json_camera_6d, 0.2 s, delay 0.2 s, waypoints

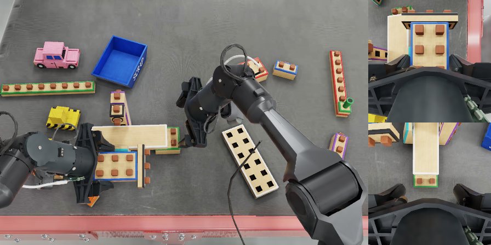R -2 1 833, -43 37 82, -5 -92 38, 84. L -172 98 774, 43 23 88, 3 96 -26, 63. Camera 840, 3 -46 -88
{"right": {"position": [-0.002, 0.001, 0.833], "rotation": [-0.900, -0.129, -0.417, -0.046, -0.922, 0.384], "gripper": 0.084}, "left": {"position": [-0.172, 0.098, 0.774], "rotation": [0.903, -0.138, -0.406, 0.029, 0.964, -0.264], "gripper": 0.063}}

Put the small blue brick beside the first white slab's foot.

{"right": {"position": [-0.006, 0.013, 0.850], "rotation": [-0.904, -0.145, -0.403, -0.058, -0.891, 0.450], "gripper": 0.085}, "left": {"position": [-0.172, 0.098, 0.774], "rotation": [0.903, -0.137, -0.407, 0.024, 0.962, -0.271], "gripper": 0.022}}
